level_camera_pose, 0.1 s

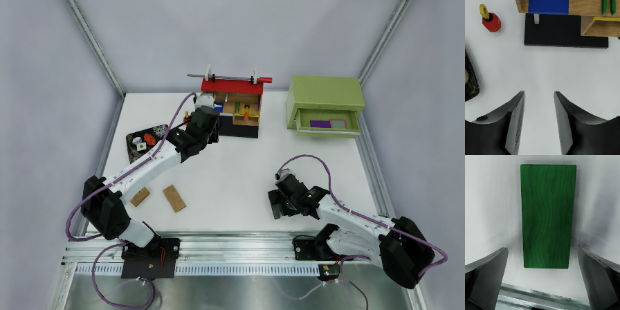R 191 929 317, -14 91 39, 96 2 29, 86. L -96 730 539, 6 56 82, 100 -2 -6, 36. Camera 951, -1 86 51, 100 1 0
R548732329486591539596502529086 L476682385506556582600498494036

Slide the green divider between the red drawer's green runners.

R549734329488592537596502528045
